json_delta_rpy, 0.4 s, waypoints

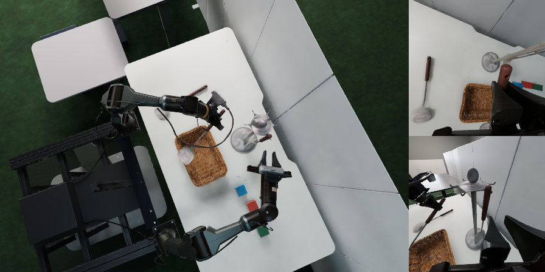R 540 -125 357, 49 82 -31, 85 -52 -2, 28. L 420 108 278, 46 -17 -87, 20 -94 29, 16. Camera 274 -96 1248, 6 15 -99, 93 -38 0

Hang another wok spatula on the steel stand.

{"right": {"position": {"x": 0.1, "y": -0.1, "z": 0.1}, "rotation": {"roll": 0.0, "pitch": -0.1, "yaw": -0.1}}, "left": {"position": {"x": 15.6, "y": -44.3, "z": 78.3}, "rotation": {"roll": 10.6, "pitch": -13.3, "yaw": -27.6}, "grip": 0.00}}
